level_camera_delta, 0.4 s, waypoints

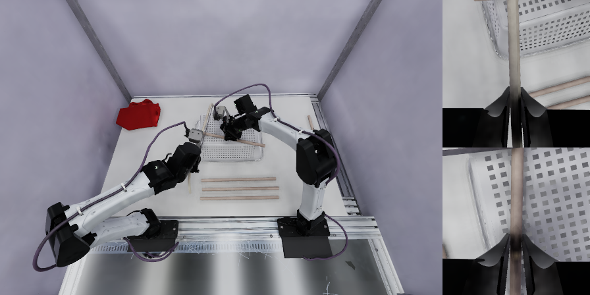R 11 736 495, -68 71 17, 24 -1 97, 14. L -119 680 353, 17 60 78, 96 6 -26, 10. Camera 860, -1 86 51, 100 2 0

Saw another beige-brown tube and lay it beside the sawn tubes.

R500500500500500500486 L477490453502507494490
